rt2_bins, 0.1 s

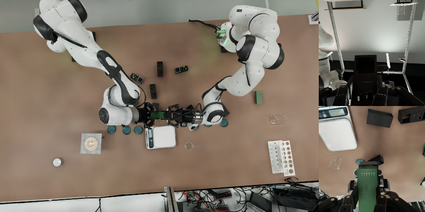R 501 -43 309, -2 64 -77, -100 5 6, 35. L 502 -6 266, -9 -95 29, 100 -9 0, 41. Camera 584 -39 1525, -11 1 -99, 7 100 0

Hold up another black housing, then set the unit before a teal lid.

0 128 128 128 128 128 128 255 128 128 128 128 128 128 251
